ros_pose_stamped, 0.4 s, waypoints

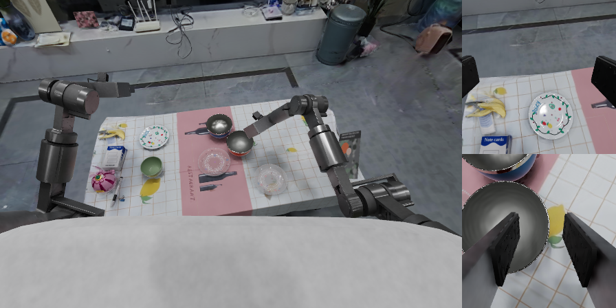R 637 -87 121, 36 35 -87, 62 -79 -6, 36. L 677 417 309, 74 1 -67, 2 -100 0, 94. Base. Camera 64 -1 884, 51 0 -86, 1 -100 0
right_pose: {position: {x: 0.6369, y: -0.0866, z: 0.1215}, orientation: {x: -0.916, y: -0.307, z: -0.233, w: 0.113}}
right_gripper: {position: 0.0359}
left_pose: {position: {x: 0.6767, y: 0.4174, z: 0.3093}, orientation: {x: -0.915, y: -0.008, z: -0.404, w: 0.002}}
left_gripper: {position: 0.0938}
base: {forward: 0.0000, left: 0.0000, turn_left: 0.000}

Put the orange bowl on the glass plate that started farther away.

right_pose: {position: {x: 0.6445, y: -0.0944, z: 0.0598}, orientation: {x: -0.919, y: -0.300, z: -0.229, w: 0.115}}
right_gripper: {position: 0.0361}
left_pose: {position: {x: 0.6765, y: 0.4175, z: 0.3091}, orientation: {x: -0.915, y: -0.008, z: -0.403, w: 0.003}}
